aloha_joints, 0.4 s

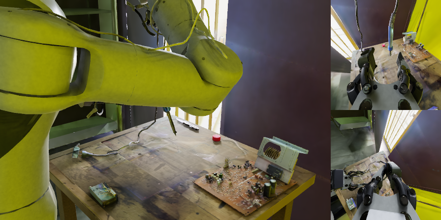R joints -5 -81 31 -96 -36 5 66, 478 158 433, 53 69 -50, 85 -43 30, 4. L joints 92 -33 -51 -133 51 40 4, 395 169 220, 96 -26 -13, -26 -97 0, 57. Camera -90 -696 553, 52 77 -36, 83 -56 0
[1.604, -0.572, -0.890, -2.319, 0.886, 0.694, 0.066, 0.47, -0.080, -1.412, 0.540, -1.669, -0.625, 0.091, 1.153, 0.04]

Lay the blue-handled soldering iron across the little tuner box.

[1.566, -0.822, -0.821, -2.152, 1.028, 0.712, 0.188, 0.48, -0.080, -1.412, 0.540, -1.669, -0.625, 0.091, 1.153, 0.00]
